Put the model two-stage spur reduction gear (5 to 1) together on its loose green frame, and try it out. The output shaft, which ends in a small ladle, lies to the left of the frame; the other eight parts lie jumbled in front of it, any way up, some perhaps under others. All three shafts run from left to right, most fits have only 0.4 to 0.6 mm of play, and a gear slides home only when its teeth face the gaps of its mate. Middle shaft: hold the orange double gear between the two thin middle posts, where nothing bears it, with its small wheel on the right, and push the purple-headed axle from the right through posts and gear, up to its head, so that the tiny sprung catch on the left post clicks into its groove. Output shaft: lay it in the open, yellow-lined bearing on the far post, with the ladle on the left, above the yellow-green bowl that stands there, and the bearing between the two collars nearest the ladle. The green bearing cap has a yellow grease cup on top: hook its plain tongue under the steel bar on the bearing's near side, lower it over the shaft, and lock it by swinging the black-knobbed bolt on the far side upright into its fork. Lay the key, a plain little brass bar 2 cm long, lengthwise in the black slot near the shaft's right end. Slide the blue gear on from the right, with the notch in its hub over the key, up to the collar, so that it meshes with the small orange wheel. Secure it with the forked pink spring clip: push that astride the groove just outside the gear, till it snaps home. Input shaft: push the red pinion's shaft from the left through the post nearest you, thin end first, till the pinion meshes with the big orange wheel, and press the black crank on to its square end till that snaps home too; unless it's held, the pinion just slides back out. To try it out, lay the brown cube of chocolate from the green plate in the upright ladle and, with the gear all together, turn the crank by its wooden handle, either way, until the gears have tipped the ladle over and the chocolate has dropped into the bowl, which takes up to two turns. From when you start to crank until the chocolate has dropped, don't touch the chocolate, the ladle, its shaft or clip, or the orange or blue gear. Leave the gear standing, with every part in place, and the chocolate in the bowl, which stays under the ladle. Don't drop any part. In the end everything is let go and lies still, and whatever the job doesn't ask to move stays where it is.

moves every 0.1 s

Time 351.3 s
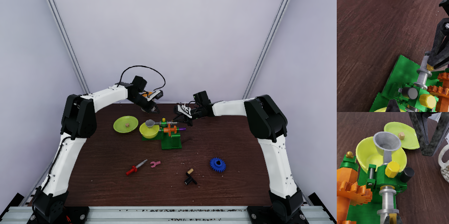C539 R507640403414549511495470595007 L488634412569571516549471418000

R501503500
R501503501
R501503501
R501502501
R501502500
R501502500
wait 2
R500501499
R500500498499500501494
R501500497
R502500496499499502494
R503501496
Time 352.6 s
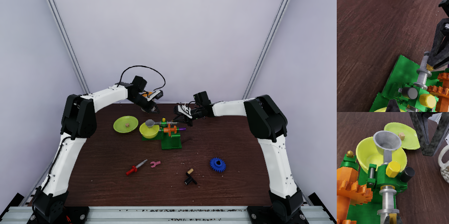C539 R507640403413549511494469595007 L488634412569571516549471418000

R505501495
R506502495497500502494
R507502494497500501494
R508503494496500501494
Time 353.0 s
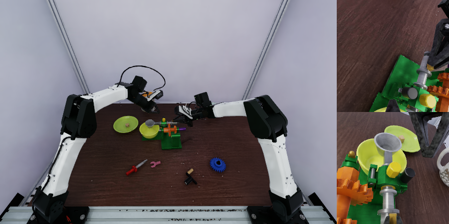C539 R507640402412546510494467594007 L488634412569571516549471418000

R509503494496501500494
R509503494496501499494
R509503495495501499494
R509506493493501497494
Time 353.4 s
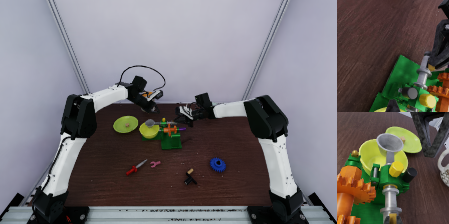C539 R508641402411545510494467594007 L488634412569571516549471418000

R510509490489501495494
R510512488484500492494
R511514485478500489494
R509512487476499487494
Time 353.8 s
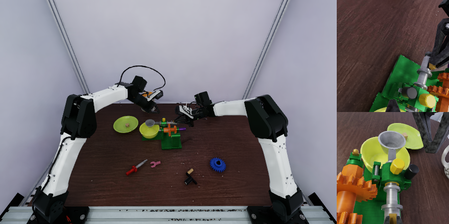C539 R508641402413549507493474596007 L488634412569571516549471418000

R506511489476498487494
R503508493480498490494
R502506496484498492494
R502505495489498495494
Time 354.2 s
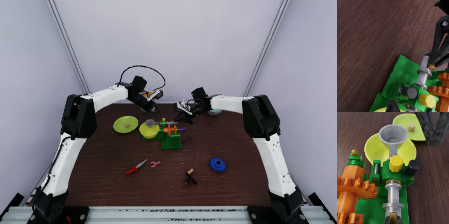C539 R508641402418557498490490599007 L488634412569571516549471418000

R501504496493499497494
R501504496495499498494
R501504497497499499494
R501504497497499499494
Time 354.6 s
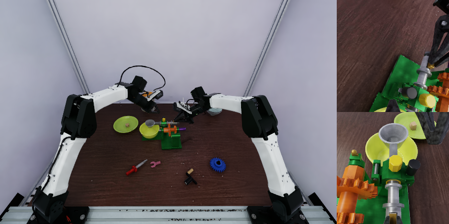C539 R508641402418558496490492599007 L488634412569571516549471418000

R501503497
R501503497497500499494
R501504497497500499494
R501504497497500499494
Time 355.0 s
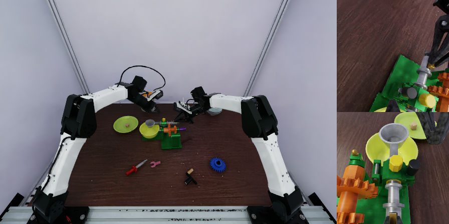C539 R508641402419558496489492599007 L488634412569571516549471418000

R501504497
R501503497
R501503497
R501503498
R501503498
R501503498
R501503498
R501503498
R501503498
R501503498
R501503498
R501503498
R500502499500500500494
R499500500501499500494
R499499501501499500514
